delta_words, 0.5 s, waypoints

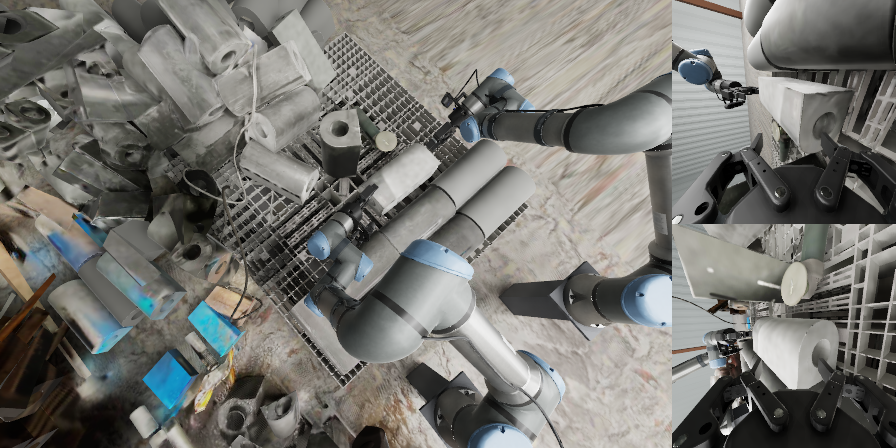R 343 1063 522, -65 55 -53, 43 84 34, 87. L 130 1061 349, 57 46 68, -30 89 -36, 88. Camera 1204, 1 97 22, 100 -1 0

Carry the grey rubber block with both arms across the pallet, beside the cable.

R left 23 down 29 near 18 tipaway 0 open 1 L right 19 down 28 away 23 tipaway 0
